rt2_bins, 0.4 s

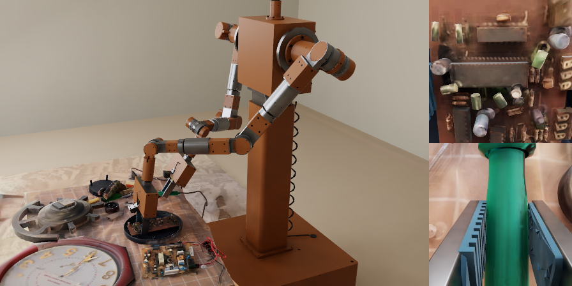R 420 -93 43, 57 -6 -82, -10 -100 0, 20. L 573 100 27, 15 -1 -99, -3 -100 0, 71. Base. Camera 969 1621 908, -38 -86 -34, -91 41 0

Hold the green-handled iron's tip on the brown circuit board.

0 129 127 119 128 127 118 255 128 128 128 128 128 128 86 128 128 128
